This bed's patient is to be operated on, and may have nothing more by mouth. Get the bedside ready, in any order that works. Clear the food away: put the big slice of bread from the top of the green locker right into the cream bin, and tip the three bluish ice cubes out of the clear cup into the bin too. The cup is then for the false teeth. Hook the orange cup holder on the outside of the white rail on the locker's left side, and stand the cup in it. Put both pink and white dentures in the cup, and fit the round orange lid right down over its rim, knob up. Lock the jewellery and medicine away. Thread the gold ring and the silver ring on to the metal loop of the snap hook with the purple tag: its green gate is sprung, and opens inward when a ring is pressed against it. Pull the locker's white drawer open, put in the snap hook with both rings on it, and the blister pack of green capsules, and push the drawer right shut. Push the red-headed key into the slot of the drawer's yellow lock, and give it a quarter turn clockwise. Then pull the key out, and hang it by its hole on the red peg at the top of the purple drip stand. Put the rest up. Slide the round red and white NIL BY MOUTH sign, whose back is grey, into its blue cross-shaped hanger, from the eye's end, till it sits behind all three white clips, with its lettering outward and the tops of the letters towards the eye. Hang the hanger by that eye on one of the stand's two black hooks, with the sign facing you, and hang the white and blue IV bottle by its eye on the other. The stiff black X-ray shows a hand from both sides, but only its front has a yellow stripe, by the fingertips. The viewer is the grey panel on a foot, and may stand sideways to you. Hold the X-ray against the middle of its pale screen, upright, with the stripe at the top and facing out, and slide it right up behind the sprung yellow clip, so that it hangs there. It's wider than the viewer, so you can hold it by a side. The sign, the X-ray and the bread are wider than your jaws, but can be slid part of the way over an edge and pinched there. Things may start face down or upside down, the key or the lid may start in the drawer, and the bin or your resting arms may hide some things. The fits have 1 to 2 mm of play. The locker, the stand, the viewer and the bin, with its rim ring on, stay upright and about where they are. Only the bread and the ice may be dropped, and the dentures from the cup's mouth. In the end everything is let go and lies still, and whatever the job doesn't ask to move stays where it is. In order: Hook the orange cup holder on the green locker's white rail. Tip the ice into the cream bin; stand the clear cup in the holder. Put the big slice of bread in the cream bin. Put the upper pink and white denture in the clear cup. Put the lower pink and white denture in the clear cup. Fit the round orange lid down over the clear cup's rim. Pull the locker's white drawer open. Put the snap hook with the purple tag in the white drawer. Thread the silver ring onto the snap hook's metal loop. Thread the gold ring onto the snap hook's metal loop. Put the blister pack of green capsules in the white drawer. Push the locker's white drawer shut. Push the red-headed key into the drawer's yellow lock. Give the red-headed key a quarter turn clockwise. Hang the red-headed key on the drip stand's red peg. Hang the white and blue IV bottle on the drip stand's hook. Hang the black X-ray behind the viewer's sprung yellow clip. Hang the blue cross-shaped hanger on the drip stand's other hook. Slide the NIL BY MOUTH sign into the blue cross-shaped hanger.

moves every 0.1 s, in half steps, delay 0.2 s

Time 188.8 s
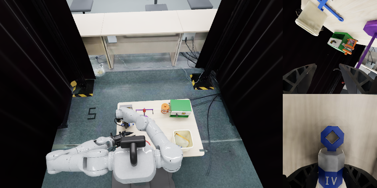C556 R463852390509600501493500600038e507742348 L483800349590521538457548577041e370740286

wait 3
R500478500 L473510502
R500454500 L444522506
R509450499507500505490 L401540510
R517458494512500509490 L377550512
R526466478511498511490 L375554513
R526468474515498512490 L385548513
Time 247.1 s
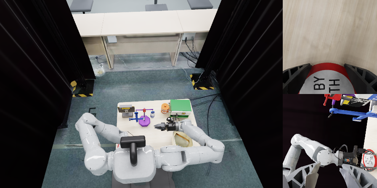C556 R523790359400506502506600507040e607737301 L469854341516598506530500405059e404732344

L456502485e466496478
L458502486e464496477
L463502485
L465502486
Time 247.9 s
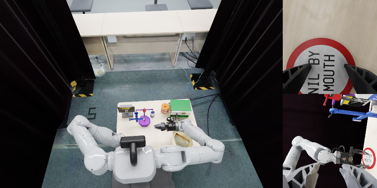C556 R523790359400506502506600507040e607737301 L457854337516599505530500405059e395729339

L496502499
L496502499
L496502499
L496502499
L496502499
L496502499
L496502499
L496502499
L496502499
L502476501
L509448506
L519446523
L520458536
L512478524e493492495
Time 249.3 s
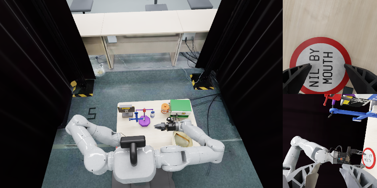C556 R523790359400506502506600507040e607737301 L458848337515599504530499405059e394726338

L508490512e491500494
L506496502
L506496502
L506498502
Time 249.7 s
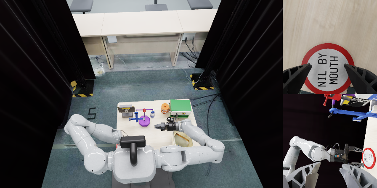C556 R523790359400506502506600507040e607737301 L459845340515599505531500405059e394725338

L506498502
L504498501
L503498503
L505498504
L505498504
L503498503
L504498501
L506496502
L524510510
L545524516
L555532519
L553532519
L534528511e519536506
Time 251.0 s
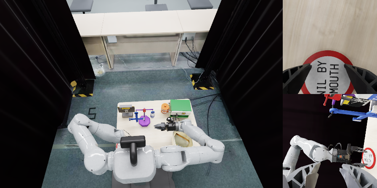C556 R523790359400506502506600507040e607737301 L465849342515599505530500405059e398729341

L516522504e505528498
L504514500
L505508504
L507504503
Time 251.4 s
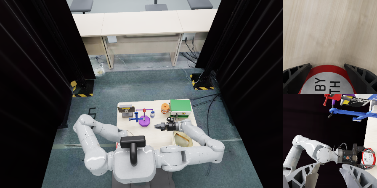C556 R523790359400506502506600507040e607737301 L468854343515599505531500405059e402734342

L506504502
L506502502
L506502502
L506502502
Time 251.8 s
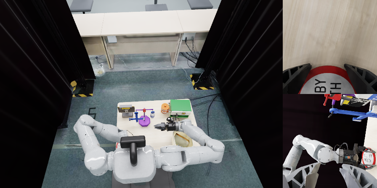C556 R523790359400506502506600507040e607737301 L468855344515599505531500405059e401735342

L506502502
L506502502
L506502502
L506502502
L506502502
L506502502
L506502502
L506502502
L506502502
L506502502
L506500502
L506496502
L496496499
L489498496
L477498493
L471498491
L465500486
L463500479e466494476
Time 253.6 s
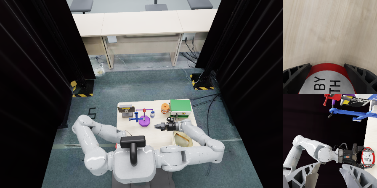C556 R523790359400506502506600507040e607737301 L464855343516599506530501405060e398733340

L466500482e466496476
L474498490
L487498495
L496498500
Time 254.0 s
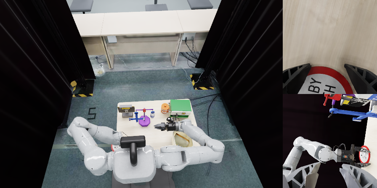C556 R523790359400506502506600507040e607737301 L457855340516599505530500405060e394732337

hold
L504498501
L504498501
L504498501
L504498501
L504498501
L503498503
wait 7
L504476501501500498480
L508454501501500498480
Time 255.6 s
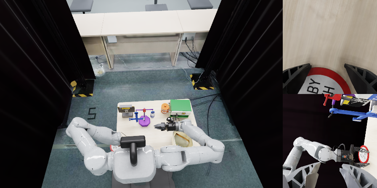C556 R523790359400506502506600507040e607737301 L457855340516599505530500405060e392731336

L497456497512508498489
L484468496521518495500
L466480478533528494500
L454482475545536490500e445484437
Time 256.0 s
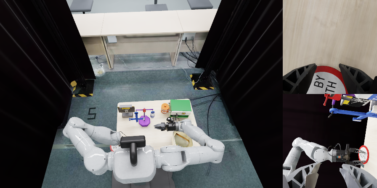C556 R523790359400506502506600507040e607737301 L456847340519597512524508403040e387727332

L445486459542538491500e446484431
L442488462544536492500
L440490466544538492500
L435492463543538494500
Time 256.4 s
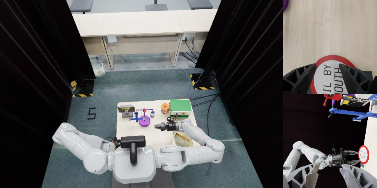C556 R523790359400506502506600507040e607737301 L449842338533587537501539408040e379724323

L435494470546538492500
L435500468546538492500e486526471
L438514467545538494500e488548470
L439522469546536492500
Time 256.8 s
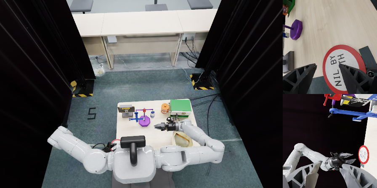C556 R523790359400506502506600507040e607737301 L438838333556563553479574436040e376726316

L446542474542534493500
L452560475536530495500
L474562483527524496500
L490560487520520497500
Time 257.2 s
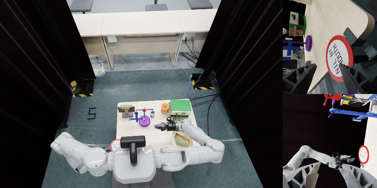C556 R523790359400506502506600507040e607737301 L428844328573541555472591469040e377740312

L513546505513512499500e519556480
L530536516506504500500e509532482
L531520525
L533514520
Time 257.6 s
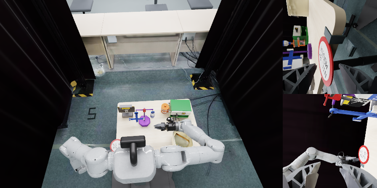C556 R523790359400506502506600507040e607737301 L429853328579535551471594481040e382753310

L520508510
L507502503
hold
hold
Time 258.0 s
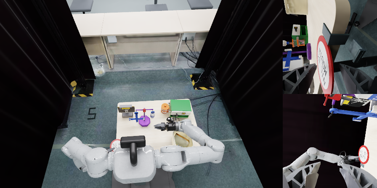C556 R523790359400506502506600507040e607737301 L433855332579534552471594482040e383755311

hold
L501502498500500500460
L501502498500500500460
L500500500500500500475
L500502500499500502489
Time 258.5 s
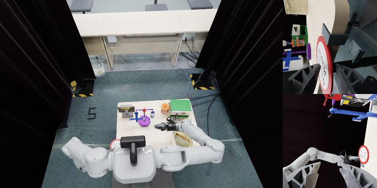C556 R523790359400506502506600507040e607737301 L433855331579534552472594482012e383755311

L500502500499500502489
L498504499499502502489
L497504497
L497504497
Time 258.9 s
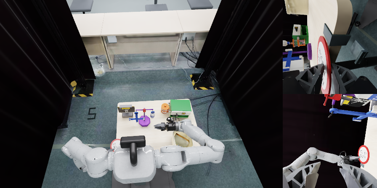C556 R523790359400506502506600507040e607737301 L434855332579533552472594482011e383755311

L497504497
L497504497
L497504497
L497504497
L499504497
L499504497
L497504497
L497504497
L499504497
L499504497
L497504497
L497504497497500501529
L497504497497500501529
L502496501501500498521
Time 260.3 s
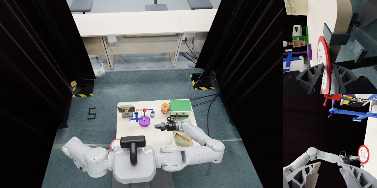C556 R523790359400506502506600507040e607737301 L433855332579534551471594482015e383755311

L503494503
L503496503
L500496504
L503494503
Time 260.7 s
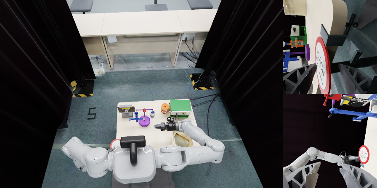C556 R523790359400506502506600507040e607737301 L433856331579535550470594481039e383755311

L505494504
L503494503
L502494505
L502496505
L503496503
L503494503
L505494504
L505494504
L503494503
L503494503
L502494505
L502494505
L503496503
L497496514502512501500
L490494524500526504500
L485494539502534507500
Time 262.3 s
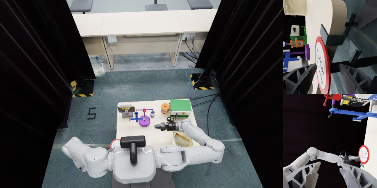C556 R523790359400506502506600507040e607737301 L433856331580536547469593481039e384754313

L484494541501538509500
L488496541501540509500e508484529
L493494540502538507500e511490526
L499494545503534508500
